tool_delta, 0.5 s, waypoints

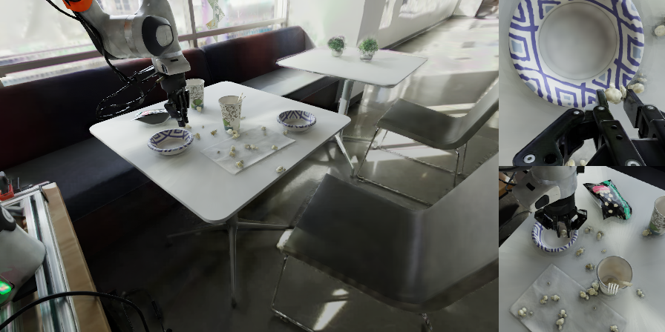R -224 378 778, 7 100 -2, 21 1 98, 25. Camera 463, -1 59 81, 100 1 0

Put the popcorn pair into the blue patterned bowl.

R549471509500507498499
